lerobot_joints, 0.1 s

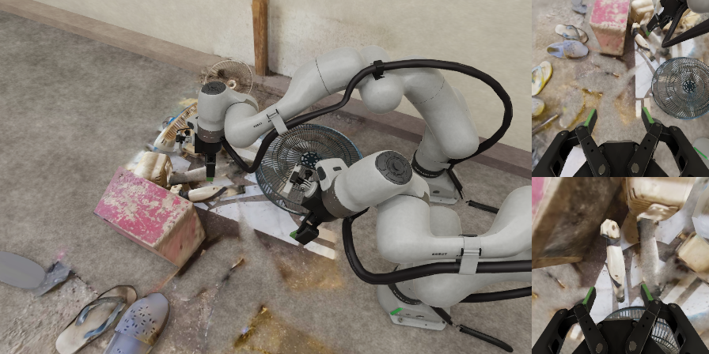R joints 18 44 6 -75 5 127 -6, 718 79 145, 9 19 -98, 45 -88 -13, 91. L joints 4 -62 5 -161 2 126 11, 348 284 374, 46 0 -89, -2 -100 -1, 90. Camera 273 738 1233, 19 -53 -83, -94 -34 0
{"right_j1.pos": 17.6, "right_j2.pos": 43.9, "right_j3.pos": 5.8, "right_j4.pos": -74.6, "right_j5.pos": 5.4, "right_j6.pos": 127.1, "right_j7.pos": -6.0, "right_grip.pos": 100, "left_j1.pos": 4.4, "left_j2.pos": -62.2, "left_j3.pos": 5.3, "left_j4.pos": -161.4, "left_j5.pos": 1.6, "left_j6.pos": 126.4, "left_j7.pos": 10.9, "left_grip.pos": 99}

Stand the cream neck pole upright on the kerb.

{"right_j1.pos": 18.1, "right_j2.pos": 48.4, "right_j3.pos": 6.0, "right_j4.pos": -67.2, "right_j5.pos": 5.2, "right_j6.pos": 123.6, "right_j7.pos": -6.7, "right_grip.pos": 100, "left_j1.pos": 4.4, "left_j2.pos": -62.2, "left_j3.pos": 5.3, "left_j4.pos": -161.4, "left_j5.pos": 1.6, "left_j6.pos": 126.4, "left_j7.pos": 10.9, "left_grip.pos": 99}
